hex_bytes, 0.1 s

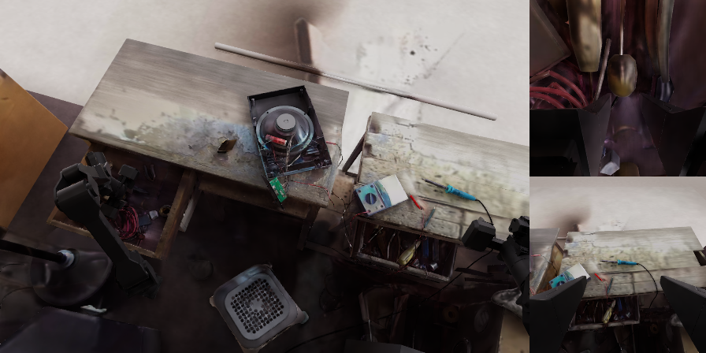R 535 762 211, 24 62 75, 95 1 -32, 86. L -493 1166 438, 2 99 11, 37 -11 92, 33. Camera 1062, 0 91 41, 100 0 0

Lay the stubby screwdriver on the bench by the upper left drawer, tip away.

8008008008008008000008477F18048008008009C0
